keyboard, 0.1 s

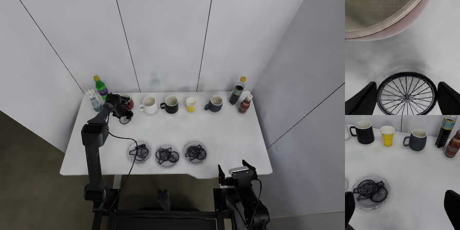R 244 803 222, -11 47 88, 98 -8 17, 100. L -315 1043 596, 4 100 5, 97 -3 -24, 66. Camera 1077, -1 86 51, 100 1 0

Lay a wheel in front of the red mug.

L> a1 f3 w1 x5
